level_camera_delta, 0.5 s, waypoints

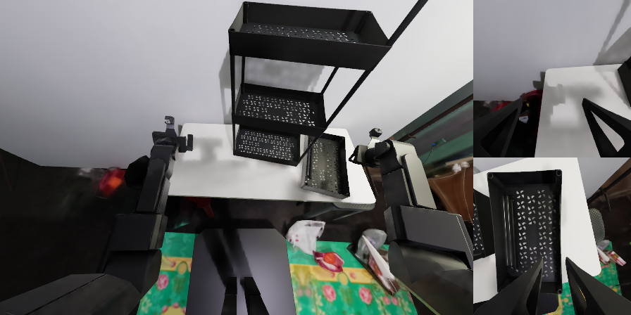R 501 550 301, 8 94 32, 96 1 -27, 36. L -251 509 396, -10 52 85, 99 16 2, 99. Base. Camera 685, 0 87 50, 100 0 0

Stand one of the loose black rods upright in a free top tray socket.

R522572479501502498499 L500500500 B500500500
